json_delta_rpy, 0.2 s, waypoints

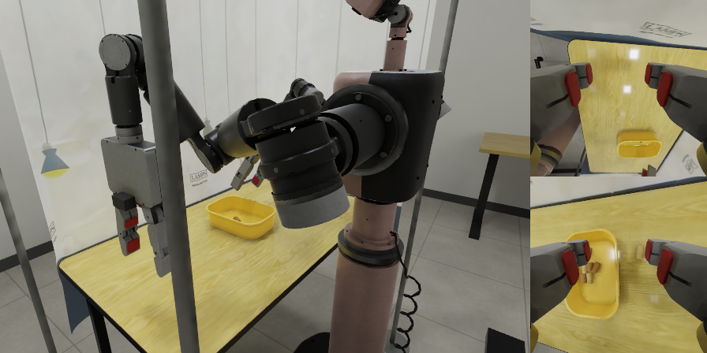R 527 -135 115, 42 19 -89, -3 -97 -22, 106. L 349 419 161, 2 -1 -100, 100 -2 2, 104. Camera -193 736 561, 55 -76 -34, -81 -59 0

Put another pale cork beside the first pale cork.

{"right": {"position": {"x": -24.5, "y": 54.1, "z": -4.0}, "rotation": {"roll": 0.5, "pitch": 1.6, "yaw": 2.0}}, "left": {"position": {"x": 0.5, "y": 0.1, "z": 0.5}, "rotation": {"roll": 0.0, "pitch": -0.1, "yaw": 0.1}, "grip": 1.00}}
